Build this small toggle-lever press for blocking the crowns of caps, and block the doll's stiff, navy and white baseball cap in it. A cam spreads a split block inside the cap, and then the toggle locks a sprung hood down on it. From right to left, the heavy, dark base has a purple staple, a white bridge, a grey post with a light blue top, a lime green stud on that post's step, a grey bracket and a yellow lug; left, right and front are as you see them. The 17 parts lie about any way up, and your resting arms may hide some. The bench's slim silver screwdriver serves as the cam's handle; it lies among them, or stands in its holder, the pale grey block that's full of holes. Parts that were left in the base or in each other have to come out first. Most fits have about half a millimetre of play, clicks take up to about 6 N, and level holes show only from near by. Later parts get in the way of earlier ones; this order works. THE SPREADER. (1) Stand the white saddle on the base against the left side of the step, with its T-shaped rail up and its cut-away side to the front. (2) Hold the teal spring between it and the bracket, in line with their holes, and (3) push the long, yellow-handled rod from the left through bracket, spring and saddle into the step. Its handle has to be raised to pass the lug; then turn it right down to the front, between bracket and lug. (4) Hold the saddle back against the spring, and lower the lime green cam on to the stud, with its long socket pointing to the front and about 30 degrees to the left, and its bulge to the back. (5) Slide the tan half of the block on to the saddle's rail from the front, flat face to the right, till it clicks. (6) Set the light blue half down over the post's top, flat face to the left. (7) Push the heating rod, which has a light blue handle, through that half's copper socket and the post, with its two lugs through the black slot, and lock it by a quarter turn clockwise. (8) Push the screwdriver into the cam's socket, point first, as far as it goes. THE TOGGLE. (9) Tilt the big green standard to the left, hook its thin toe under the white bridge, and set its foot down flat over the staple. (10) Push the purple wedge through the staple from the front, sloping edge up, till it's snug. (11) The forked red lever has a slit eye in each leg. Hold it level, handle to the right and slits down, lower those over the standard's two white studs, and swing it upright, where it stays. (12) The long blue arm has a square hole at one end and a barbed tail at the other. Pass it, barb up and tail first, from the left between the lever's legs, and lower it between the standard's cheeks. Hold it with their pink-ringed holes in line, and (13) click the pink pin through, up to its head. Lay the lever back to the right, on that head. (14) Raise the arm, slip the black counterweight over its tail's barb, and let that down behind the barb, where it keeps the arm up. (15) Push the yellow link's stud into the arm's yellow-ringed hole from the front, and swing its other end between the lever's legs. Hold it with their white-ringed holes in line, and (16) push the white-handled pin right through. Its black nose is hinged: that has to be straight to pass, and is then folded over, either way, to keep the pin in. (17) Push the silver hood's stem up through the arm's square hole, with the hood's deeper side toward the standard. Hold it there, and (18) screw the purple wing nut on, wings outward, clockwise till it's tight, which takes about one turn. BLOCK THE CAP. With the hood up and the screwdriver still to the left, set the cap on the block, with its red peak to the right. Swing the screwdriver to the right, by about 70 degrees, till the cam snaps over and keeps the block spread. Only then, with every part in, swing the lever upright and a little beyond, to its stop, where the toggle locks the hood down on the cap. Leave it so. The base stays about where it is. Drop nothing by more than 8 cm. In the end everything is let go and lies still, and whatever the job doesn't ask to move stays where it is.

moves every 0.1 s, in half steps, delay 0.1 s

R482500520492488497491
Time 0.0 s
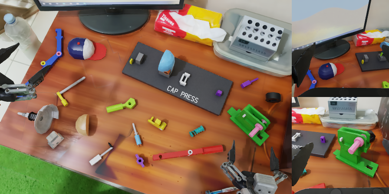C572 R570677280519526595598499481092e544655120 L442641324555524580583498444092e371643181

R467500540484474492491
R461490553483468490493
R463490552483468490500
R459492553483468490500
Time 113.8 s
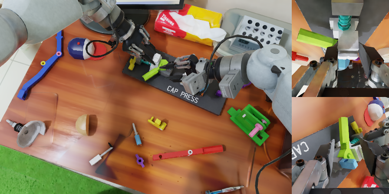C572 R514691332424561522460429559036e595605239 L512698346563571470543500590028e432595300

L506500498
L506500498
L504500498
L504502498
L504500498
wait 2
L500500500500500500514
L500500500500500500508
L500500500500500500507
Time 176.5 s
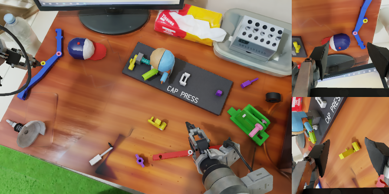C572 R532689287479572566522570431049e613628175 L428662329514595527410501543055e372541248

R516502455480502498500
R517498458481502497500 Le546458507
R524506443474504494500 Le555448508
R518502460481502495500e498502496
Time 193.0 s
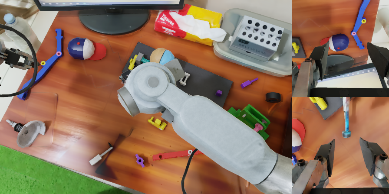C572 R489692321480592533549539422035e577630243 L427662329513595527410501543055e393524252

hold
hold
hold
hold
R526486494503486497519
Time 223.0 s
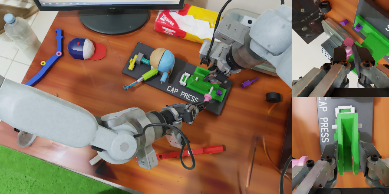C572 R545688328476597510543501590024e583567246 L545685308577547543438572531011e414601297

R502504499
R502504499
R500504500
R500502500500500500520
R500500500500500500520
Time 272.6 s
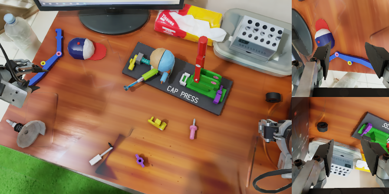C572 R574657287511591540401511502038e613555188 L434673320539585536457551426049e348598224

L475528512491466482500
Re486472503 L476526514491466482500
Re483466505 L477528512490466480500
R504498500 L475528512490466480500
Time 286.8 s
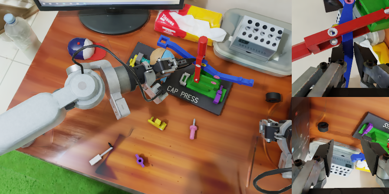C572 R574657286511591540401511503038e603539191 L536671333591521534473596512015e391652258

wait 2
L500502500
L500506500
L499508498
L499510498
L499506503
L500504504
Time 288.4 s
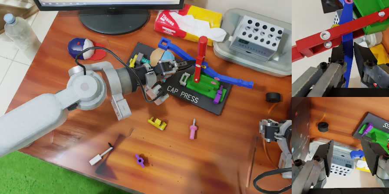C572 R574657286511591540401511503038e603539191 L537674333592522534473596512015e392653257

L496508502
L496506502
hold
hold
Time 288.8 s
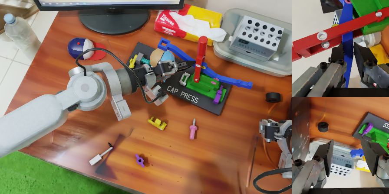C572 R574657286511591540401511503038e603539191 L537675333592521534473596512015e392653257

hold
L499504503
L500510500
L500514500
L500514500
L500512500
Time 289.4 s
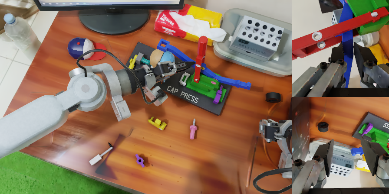C572 R574657286511591540401511503038e603539191 L536676333591522534473596512015e392653257

L500514500
L503510501
L502504499
hold
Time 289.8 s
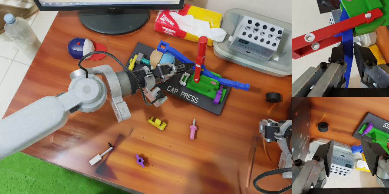C572 R574657286511591540401511503038e603539192 L536679333591522534473596512015e392653257

hold
hold
R480522498502500495511
R460544497503502490511
R443560487499502492509
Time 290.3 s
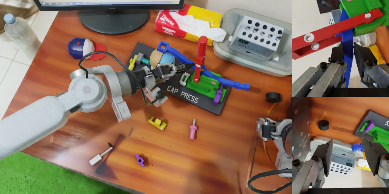C572 R571661287515590541401514505046e601539196 L536679333591522534473596512015e392653257

R459540491
R459540491498500494500
R456546494501502493500
R443560489501500491500e471530594
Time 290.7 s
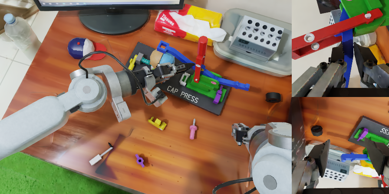C572 R564668287519589542402518506049e597540209 L536679333591522534473596512015e392653257

R461542490
R457542490498500496500
R457546496500504496500
R445558492500502494500
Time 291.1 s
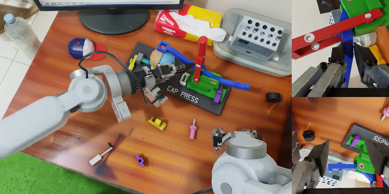C572 R556677285524588542403522508049e592544224 L536679333591522534473596512015e392653257

R464538495
R463538494500500496500
R460544497501504493500
R447554492500502494500
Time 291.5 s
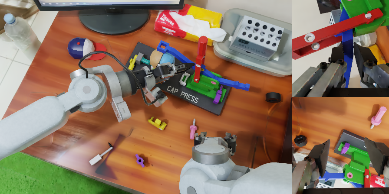C572 R546687284529586542404527510049e583553239 L536679333591522534473596512015e392653257

R462540496500500496500e482566546
R471532497500502496500e495568535
R472532496500504496500
R470528500
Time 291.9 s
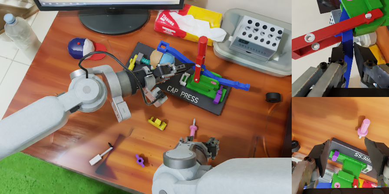C572 R541693283533585542405531511049e578563248 L536679333591522534473596512015e392653257

R477522501501500497500e488544522
R485516500e495544515
R483516496499502498500
R487512499
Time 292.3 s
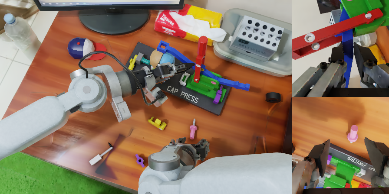C572 R536697283535584542406533512049e575571253 L536679333591522534473596512015e392653257

R487512501501500497500
R491512499e497530508
R491512499e499532507
R493510499
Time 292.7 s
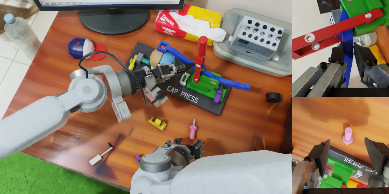C572 R534700283536583543407534512049e573574254 L536679333591522534473596512015e392653257

R498504501
hold
hold
hold
R506514508501500497483
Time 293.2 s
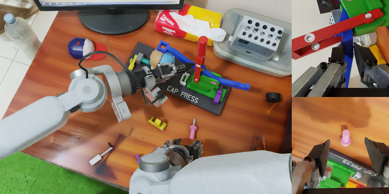C572 R534700283536583543407534512049e573576255 L536679333591522534473596512015e392653257

R510524513500500496483
R513526512498500496487
R511520511499500498495e512524497
R508518510e516526496
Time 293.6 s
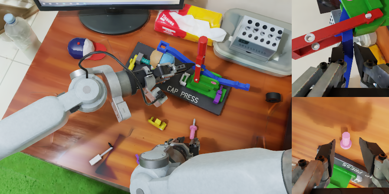C572 R535704285537582543407536512033e572579256 L536679333591522534473596512015e392653257

R509516505
R507512506
R507512506
R506514504
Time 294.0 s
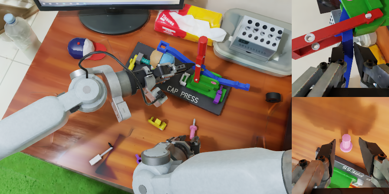C572 R536707287537582543407536512032e574583255 L536679333591522534473596512015e392653257

R506512504e513518495
R505508502e513514495
R504504500
hold
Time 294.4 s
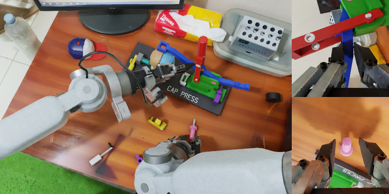C572 R537709287538582543408536512032e575585255 L536679333591522534473596512015e392653257

hold
hold
R500500500500500500467
R500500500500500500467
R500500500500500500477
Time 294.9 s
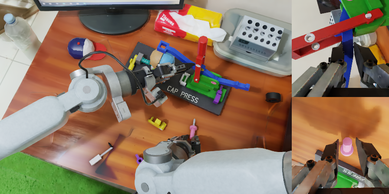C572 R537709287538582543408536512017e575585255 L536679333591522534473596512015e392653257

R500500500500500500489
R500500500500500500489
R500500500500500500489
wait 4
R500470500
R500440500
R504436520511506506490
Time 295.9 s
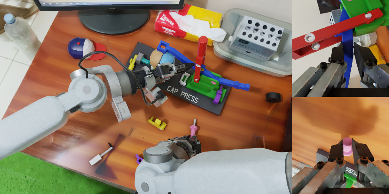C572 R538705287538582542408536512011e576583254 L536679333591522534473596512015e392653257

R509450533521512515490
R516460543527516517490
R515460548527518519490
R515462552527518519490
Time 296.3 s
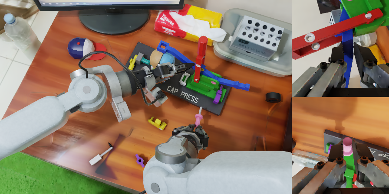C572 R539696294534579551406524525011e583578249 L536679333591522534473596512015e392653257

R518460553527518519490
R515464548527518519490
R516466545527518519490
R509482522515510511490
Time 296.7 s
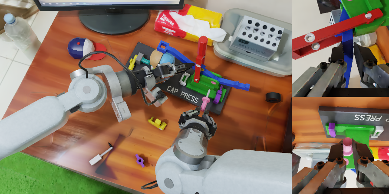C572 R543688305531572562409505540011e589578244 L536679333591522534473596512015e392653257

R504496505e511512491
Re507510495
hold
hold
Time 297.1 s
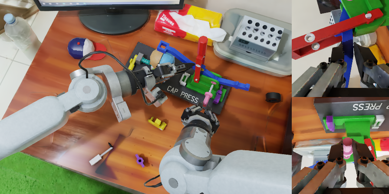C572 R543687307530570565410500543011e591580243 L536679333591522534473596512015e392653257

hold
R501500502
R502500504
R503500507
R504498509e511516491
R505498511e515520489
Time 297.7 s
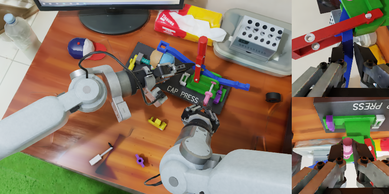C572 R544686308530570565409500542011e592580242 L536679333591522534473596512015e392653257

R506502510
R505500513
R505500513
R505500511
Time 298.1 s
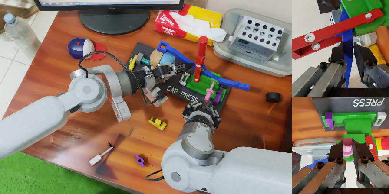C572 R545686310531570565410500543011e594582241 L536679333591522534473596512015e392653257

R506500510
R503500507e508512494
R502500504e507512495
hold
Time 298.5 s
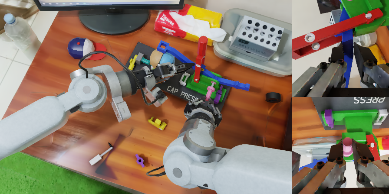C572 R545686311531570564410500543011e594583241 L536679333591522534473596512015e392653257

hold
hold
R503500507
R505500513
R507500517
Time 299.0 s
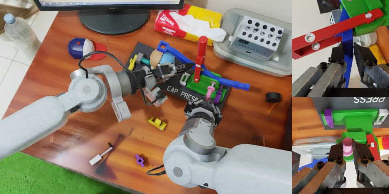C572 R546686312531570564410500543011e594583240 L536679333591521534473596512015e392653257

R507500517
R505500513
R506500515
R509500516
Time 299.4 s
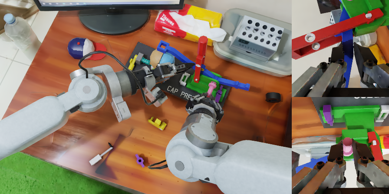C572 R547686315531570564410500543011e595583240 L536678333591521534473596512015e392653257

R505500513
R503500507
R503500507e505510496
R503500507e505510496
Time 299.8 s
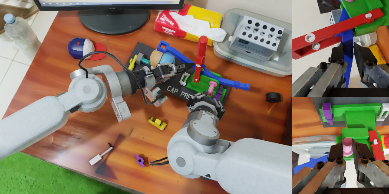C572 R547687315530570564410500543011e595584240 L536679333591521534473596512015e392653257

R503500507
R503500507
R503498507
R503498507
R503498507
R503498507
R503498507
R503498507
R503498507
R503498507
R502500504500500500520
R500500500500500500520
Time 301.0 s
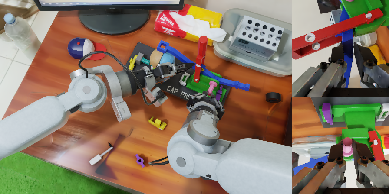C572 R547687315530571564410500543013e595585239 L536679333591521534473596512015e392653257

R499500498500500500517
R499500498500500500507
R496492491
R493484483
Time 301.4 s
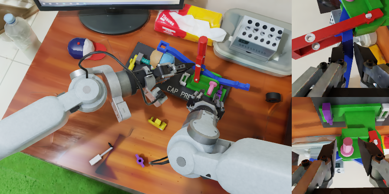C572 R547687315531571564410501543030e596584239 L536679333591521534473596512015e392653257

R484466472
R478452462
R483466475
R492488490
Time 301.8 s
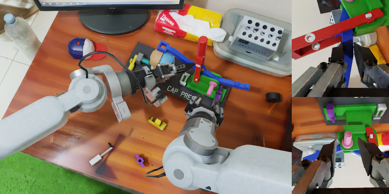C572 R545681310531571564410501543030e596581239 L536679333591521534473596512015e392653257

hold
hold
hold
R486464514498500496520
R475428530497500493520
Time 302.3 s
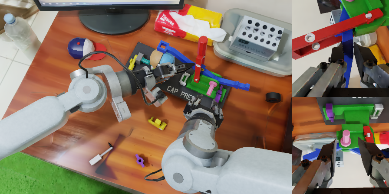C572 R544679308532572562410502543034e594578239 L536679333591521534473596512015e392653257

R461402548501498491515
R464404545499500492505e449422523
R464404543500498494500e445412518
R466398549501498491500
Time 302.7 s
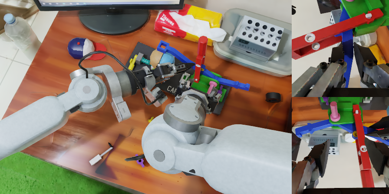C572 R537660316535571561410508542049e587568243 L536679333591521534473596512015e392653257

R466404544499500492500
R464404543499500492500
R479440528e458446502
R491476515e475462497
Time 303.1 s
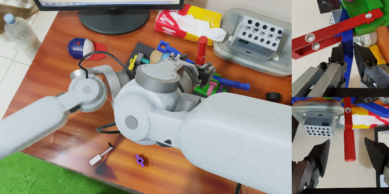C572 R532646322538570560410513542049e580558245 L536679333591521534473596512015e392653257

R503496503
hold
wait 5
R511518515500500500491
R517532525500500500491
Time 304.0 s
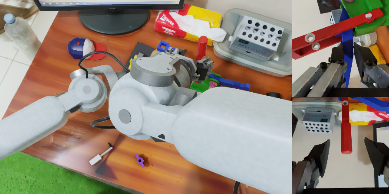C572 R531644325539570561410513542047e576554245 L536679333591521534473596512015e392653257

R517532521499500498493e488498507
R513524516e484490504
R514516518
R513518516
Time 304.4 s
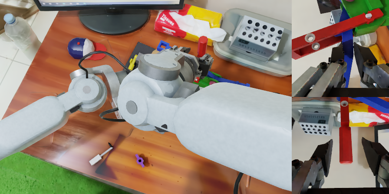C572 R534650329539569560410514542041e575555246 L536679333591521534473596512015e392653257

R509516511
R506514508
R506512508
R506514508e494498502
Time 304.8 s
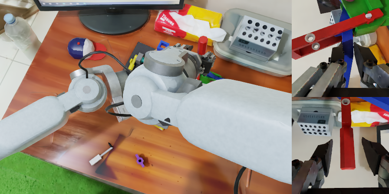C572 R536652331539569560410514542041e575556247 L536679333591521534473596512015e392653257

R507514508e494498502
R507510508
R505504507
hold
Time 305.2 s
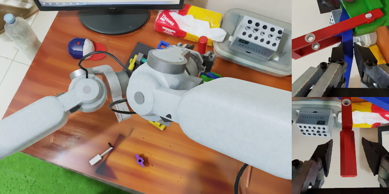C572 R537654332539569560410514542041e574556247 L536679333591521534473596512015e392653257

hold
hold
hold
R500502500500500500460
R500500500500500500460
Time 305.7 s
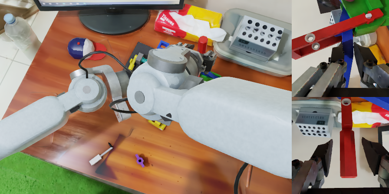C572 R537654332539569560410514542031e574556247 L536679333591521534473596512015e392653257

R500500500500500500469
R500500500500500500481
R500500500500500500481
R500500500500500500481
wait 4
R514498492507498512490
R531496485514496524490
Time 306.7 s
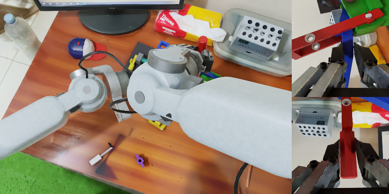C572 R537654332537569562410511542020e579557244 L536679333591521534473596512015e392653257

R541500479516498533490
R540502477516500533490
R540504477516500533490
R538508478516500533490
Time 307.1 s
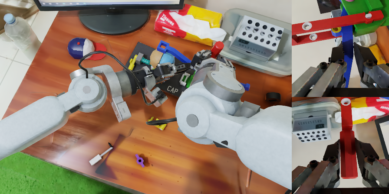C572 R545654329520568570410485540020e596561230 L536679333591521534473596512015e392653257

R538512478514502533490
R539514480514502533490
R537516480516500533490e567562405
R537520479516500533490e558566405
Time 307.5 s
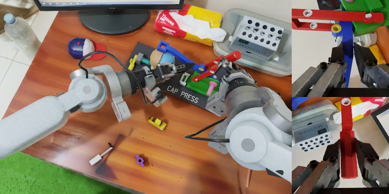C572 R552656326506564577415463538020e609568215 L536679333591521534473596512015e392653257

R537522480514502533490
R535524481514502533490
R534528482514500533490
R532528483513500531490
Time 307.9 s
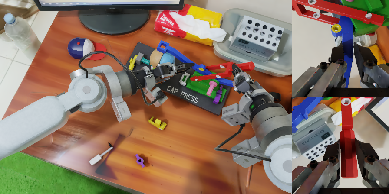C572 R559661322491554584428438532020e618580197 L536679333591521534473596512015e392653257

R521520489508502519490
R516518491506502515490
R515518494508500519490
R516520491507500517490
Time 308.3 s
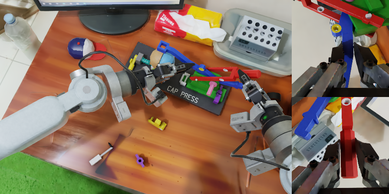C572 R562664320485547587436428528020e620585189 L536679333591521534473596512015e392653257

R514516492505502513490
R508510494501502508490
R507510497501500508490
R507510497504500509490
